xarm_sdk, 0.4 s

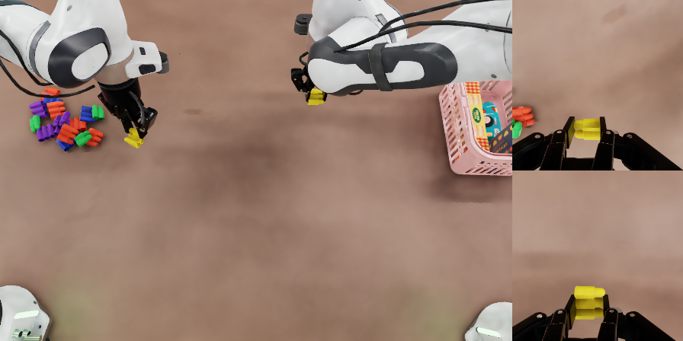R 535 -130 77, 0 1 -100, 5 -100 -1, 36. L 416 288 97, -20 2 -98, -44 -90 7, 36. Camera -2 0 892, 38 1 -93, 3 -100 0
right.set_servo_cartesian([534.7, -129.6, 76.7, -179.6, 0.2, 2.7])
right.set_gripper_position(338)
left.set_servo_cartesian([415.7, 287.9, 97.2, 175.9, 10.5, -26.8])
left.set_gripper_position(336)

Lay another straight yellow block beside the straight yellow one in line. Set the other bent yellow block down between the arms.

right.set_servo_cartesian([559.0, -194.7, 77.5, -179.9, 0.1, 2.6])
right.set_gripper_position(0)
left.set_servo_cartesian([434.6, 217.9, 84.8, 177.6, 15.5, -16.1])
left.set_gripper_position(0)
